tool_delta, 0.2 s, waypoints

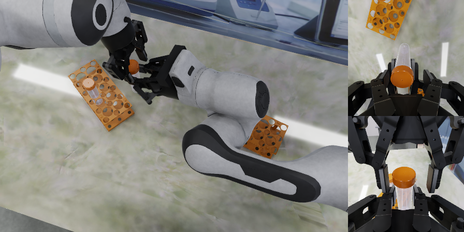R -95 670 382, -81 41 41, 45 -1 89, 27. L -93 643 388, 22 97 -11, 44 0 90, 58. Camera 872, 0 93 37, 100 0 0

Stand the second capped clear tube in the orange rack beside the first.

R482504498499497501474 L499496459501499501501
